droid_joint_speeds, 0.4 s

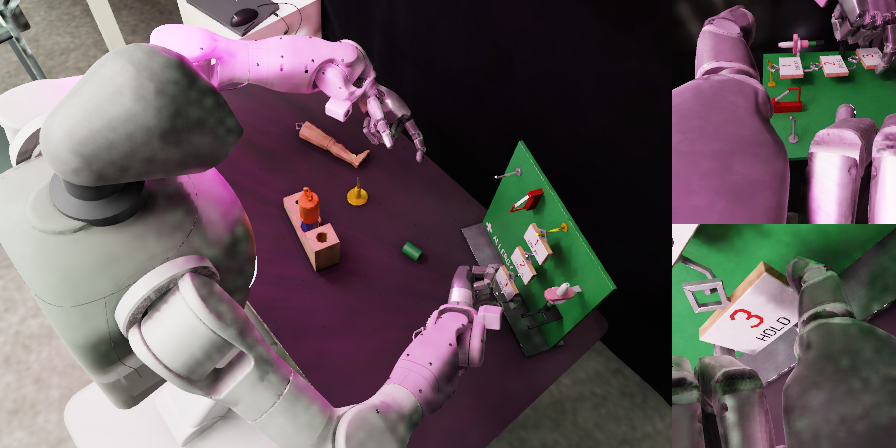R joints 31 -54 44 71 126 -18 -15, 572 -391 98, 92 -37 -10, -37 -93 -1, 62, tips -56 -61 202, -54 -138 201, -26 -78 97, -6 -81 91, 13 -87 80. L joints 83 -16 0 47 -16 37 -16, 530 -76 264, -56 -81 -18, 63 -27 -73, 84, tips -61 52 195, -65 152 194, -28 80 95, -8 83 91, 11 89 81. Camera -20 -527 1156, 33 39 -86, 77 -64 0

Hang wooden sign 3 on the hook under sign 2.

[0.05, 0.05, -0.01, -0.09, -0.03, -0.04, -0.02, 0.79, 0.000, 0.000, 0.000, 0.000, 0.000, 0.000, 0.000, 0.000, 0.000, 0.000, 0.000, 0.000, 0.000, 0.000, 0.000, 0.00, 0.00, 0.00, 0.00, 0.00, 0.00, 0.00, 0.10, 0.000, 0.000, 0.000, 0.000, 0.000, 0.000, 0.000, 0.000, 0.000, 0.000, 0.000, 0.000, 0.000, 0.000, 0.000]
